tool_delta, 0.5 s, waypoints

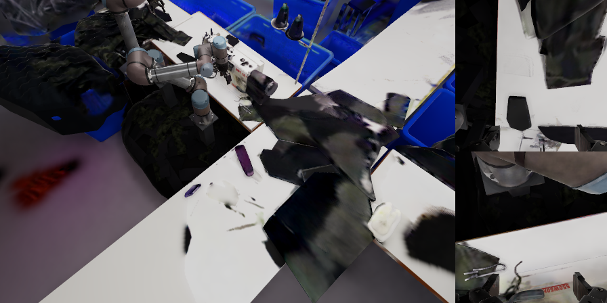R -26 1137 1137, 10 99 5, -50 1 87, 87. L -559 1102 1827, 45 82 -36, 62 1 79, 87. Camera 1360, -1 89 45, 100 1 0

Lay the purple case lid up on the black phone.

R441348508498514562501 L501500500500500500501
